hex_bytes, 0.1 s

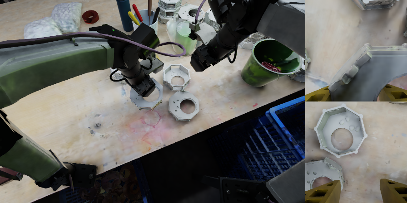R 157 395 321, -15 96 25, 83 -1 56, 45. L -54 461 269, 13 98 15, 70 1 -71, 46. Camera 554, -3 91 41, 100 3 0

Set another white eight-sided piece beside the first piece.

8008008008008008008668068058117FD80181DFA6
